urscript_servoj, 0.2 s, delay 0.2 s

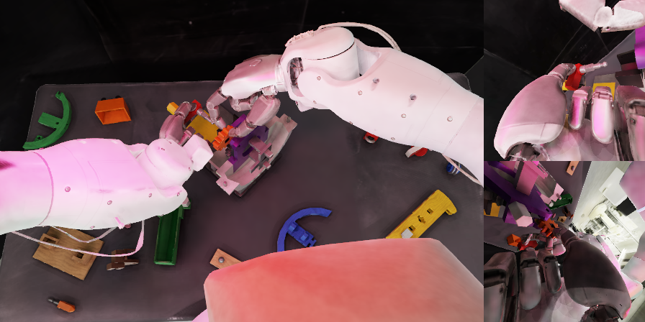R joints 97 -19 -14 69 -76 20 21, 461 95 237, -37 36 -86, -72 -69 3, 11, tips -42 -84 195, -42 -102 194, -25 -78 96, -5 -81 91, 14 -87 81. L joints 123 -31 -66 108 110 -6 29, 532 165 194, 90 -44 -5, -5 2 -100, 15, tips -43 83 193, -44 107 194, -26 76 99, -5 79 94, 13 84 84. Camera 175 75 803, 37 -1 -93, -3 -100 0
servoj([1.7009, -0.3276, -0.2454, 1.2108, -1.3208, 0.3563, 0.3742]) # right
rq_move(224) # right
set_thumb([-0.042, -0.084, 0.195]) # right
set_index([-0.042, -0.102, 0.194]) # right
set_middle([-0.025, -0.078, 0.096]) # right
set_ring([-0.005, -0.081, 0.091]) # right
set_little([0.014, -0.087, 0.081]) # right
servoj([2.1487, -0.5436, -1.1445, 1.8910, 1.9266, -0.0996, 0.4987]) # left
rq_move(215) # left
set_thumb([-0.043, 0.083, 0.193]) # left
set_index([-0.044, 0.107, 0.194]) # left
set_middle([-0.026, 0.076, 0.099]) # left
set_ring([-0.005, 0.079, 0.094]) # left
set_little([0.013, 0.084, 0.084]) # left

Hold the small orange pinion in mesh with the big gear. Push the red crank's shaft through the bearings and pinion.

servoj([1.6922, -0.3257, -0.2524, 1.1945, -1.3301, 0.3477, 0.3909]) # right
rq_move(255) # right
set_thumb([-0.043, -0.084, 0.195]) # right
rq_move(255) # left
set_thumb([-0.043, 0.082, 0.193]) # left
